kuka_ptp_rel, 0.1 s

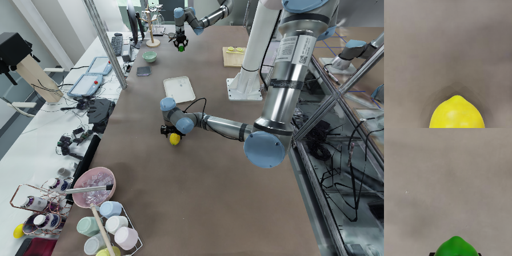R joints 54 -74 95 -80 125 -55, 535 -436 98, 0 0 -100, 98 17 0, 50. L joints -54 -100 -88 -115 -125 47, 514 508 42, 0 -1 -100, -100 8 0, 88. Camera 377 1057 922, 2 -58 -81, -100 -3 -1

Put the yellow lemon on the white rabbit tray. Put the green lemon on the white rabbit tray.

R: GRIP(9.4)
L: PTP_REL {A1 0.08, A2 0.02, A3 0.12, A4 -0.18, A5 0.05, A6 -0.09}
